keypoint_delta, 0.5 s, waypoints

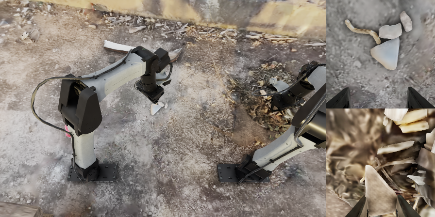R 498 668 338, 0 100 0, 96 0 27, 29. L -67 629 380, -1 100 1, 71 2 -71, 56. Camera 733, -2 89 46, 100 2 0

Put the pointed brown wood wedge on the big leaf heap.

R503505499509500499494500494 L506501500504500493497502499
